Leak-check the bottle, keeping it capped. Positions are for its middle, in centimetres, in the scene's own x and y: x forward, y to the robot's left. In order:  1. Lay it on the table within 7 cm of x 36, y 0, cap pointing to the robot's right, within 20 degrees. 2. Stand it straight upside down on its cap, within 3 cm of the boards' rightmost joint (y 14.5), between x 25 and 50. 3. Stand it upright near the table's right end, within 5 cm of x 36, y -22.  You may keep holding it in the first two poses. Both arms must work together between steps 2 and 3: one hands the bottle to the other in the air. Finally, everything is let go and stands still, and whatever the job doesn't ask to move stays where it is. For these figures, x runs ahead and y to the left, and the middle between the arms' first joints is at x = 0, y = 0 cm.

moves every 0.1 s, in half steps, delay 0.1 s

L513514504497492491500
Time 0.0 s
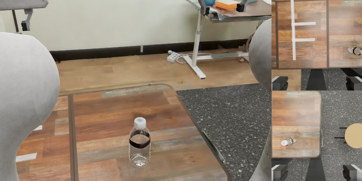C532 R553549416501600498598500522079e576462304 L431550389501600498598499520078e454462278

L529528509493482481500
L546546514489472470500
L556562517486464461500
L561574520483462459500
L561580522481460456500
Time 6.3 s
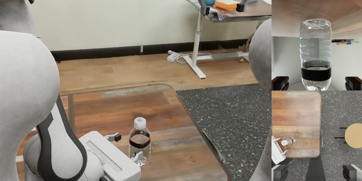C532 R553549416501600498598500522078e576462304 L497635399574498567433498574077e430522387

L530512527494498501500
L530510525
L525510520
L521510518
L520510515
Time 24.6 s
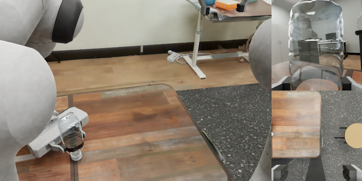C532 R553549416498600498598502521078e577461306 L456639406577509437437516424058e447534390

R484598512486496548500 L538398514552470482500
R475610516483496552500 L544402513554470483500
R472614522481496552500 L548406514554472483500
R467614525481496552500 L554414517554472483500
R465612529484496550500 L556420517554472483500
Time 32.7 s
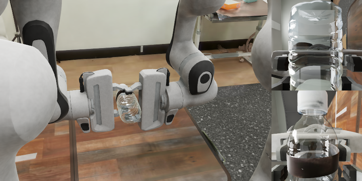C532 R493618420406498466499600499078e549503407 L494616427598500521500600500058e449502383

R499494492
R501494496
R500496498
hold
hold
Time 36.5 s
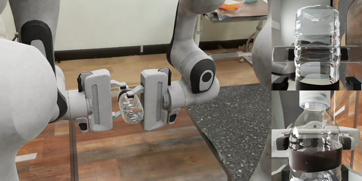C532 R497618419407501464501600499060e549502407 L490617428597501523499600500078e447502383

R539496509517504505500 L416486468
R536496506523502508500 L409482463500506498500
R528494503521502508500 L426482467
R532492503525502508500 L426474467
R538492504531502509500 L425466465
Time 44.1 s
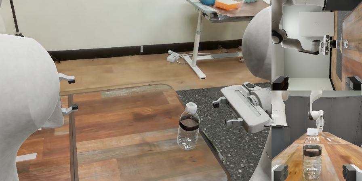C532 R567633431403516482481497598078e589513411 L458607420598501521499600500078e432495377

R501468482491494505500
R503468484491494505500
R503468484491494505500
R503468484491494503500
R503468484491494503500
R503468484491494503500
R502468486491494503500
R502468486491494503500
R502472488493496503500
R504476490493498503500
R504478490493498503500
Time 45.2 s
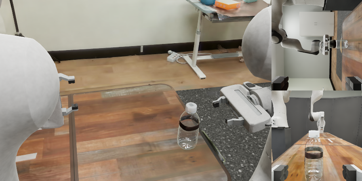C532 R567632430403515480480498598078e589512411 L458607420598501521499600500078e432495377

R504478490494498501500
R504478490494498501500
R504478490494498501500
R504478490496498501500
R501478492496496501500
R501480494
R501482494
R501486494
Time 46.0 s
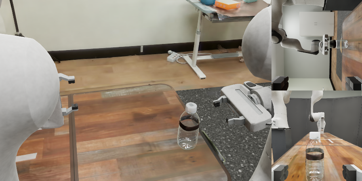C532 R567631429403514480480499598078e589512411 L458607420598501521499600500078e432495377

R501486494
R501486494
R501486494
R501486494
R501486494
R501488496
R500492498
R498496498
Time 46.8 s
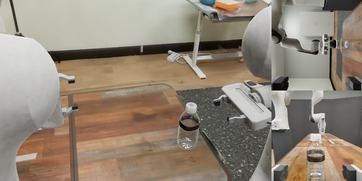C532 R567629429403514479479500598078e589511411 L458607420598501521500600500078e432495377

hold
hold
R498504500
R498504500
R498504500
R498504500
R498504500
R498504500
R498504500
R498504500
R498504500
R498504500
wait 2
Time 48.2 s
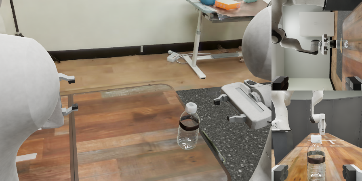C532 R567629428403513479478500598078e588510410 L458607420598501521500600500078e432495377

R502504500
R502504500
R502504500
hold
hold
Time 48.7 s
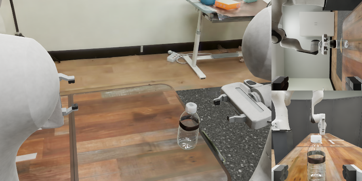C532 R567629428403514478478500598078e588510410 L458607420598501521500600500078e432495377

done
